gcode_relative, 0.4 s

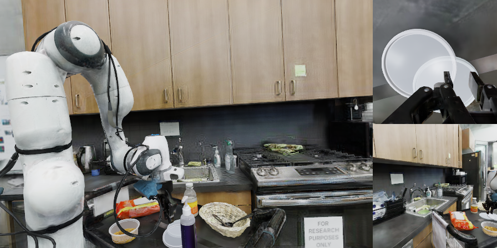R 378 -10 59, 9 -2 -100, 34 94 1, 30. Camera -174 -537 459, 81 59 -3, 59 -81 -7

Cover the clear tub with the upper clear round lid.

G91 G1 X1.9 Y-0.5 Z-13.2 A0.0 B0.0 C0.0 S29.8
